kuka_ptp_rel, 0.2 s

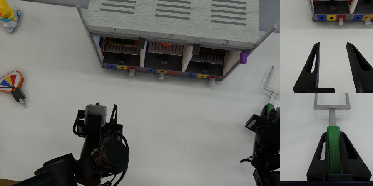R joints 13 109 -16 -63 -25 14, 370 -315 40, 86 -24 -45, -27 -96 0, 18. L joints -56 87 -50 9 48 -38, 273 151 160, 87 4 -49, 4 -100 0, 41. Camera 147 42 855, 25 4 -97, 16 -99 0

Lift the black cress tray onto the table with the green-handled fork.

R: PTP_REL {A1 4.10, A2 -8.35, A3 -0.12, A4 9.06, A5 -2.32, A6 1.06}
R: GRIP(0.0)
L: GRIP(41.8)
